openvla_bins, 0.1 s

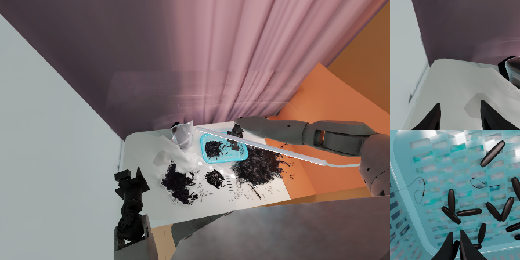R 263 91 980, 0 58 81, -99 -11 7, 7. L -256 173 576, -32 -55 77, 94 -29 18, 39. Base. Head -26 58. Camera 915, 1 -52 -85

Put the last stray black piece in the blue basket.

127 127 128 128 128 128 8 128 128 128 128 128 128 113 128 128 128 128 128
